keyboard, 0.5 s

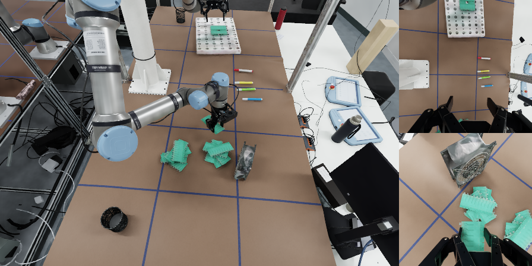R 108 883 654, 4 99 -11, -82 -3 -58, 59. L 95 562 1148, 13 99 -6, 99 -13 -8, 88. Camera 1004, 1 82 58, 100 -1 0

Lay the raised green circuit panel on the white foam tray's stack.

R> a3 r60 w77 i2 e8 l1 x33
